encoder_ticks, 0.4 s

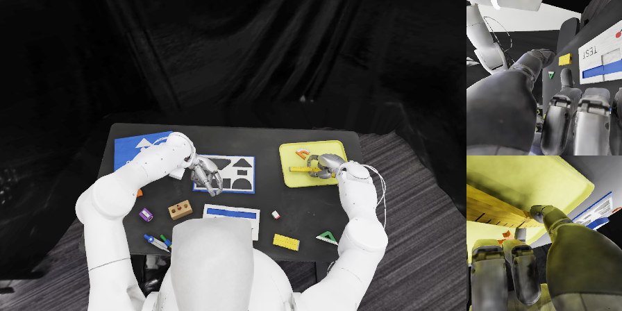R joints 61 -42 7 28 -88 1 40, 544 -369 23, 3 48 -88, -100 7 0, 18, tips -42 -83 196, -41 -108 196, -22 -77 99, -3 -78 93, 16 -85 82. L joints 104 -18 -50 62 -29 54 21, 391 35 176, -90 -30 -32, 42 -36 -83, 21, tips -47 77 196, -47 105 194, -28 75 100, -8 77 94, 9 86 86. Camera 78 -28 1154, 43 -1 -90, -1 -100 0
2743,1572,2125,2367,1042,2062,2498,18,-42,-83,196,-41,-108,196,-22,-77,99,-3,-78,93,16,-85,82,3226,1847,1484,2751,1715,2665,2291,21,-47,77,196,-47,105,194,-28,75,100,-8,77,94,9,86,86

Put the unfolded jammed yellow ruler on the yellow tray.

2738,1578,2129,2359,1039,2058,2498,3,-42,-83,196,-41,-108,196,-22,-77,99,-3,-78,93,16,-85,82,3226,1847,1484,2751,1715,2665,2291,23,-46,78,196,-47,105,194,-28,75,100,-8,77,94,9,86,86
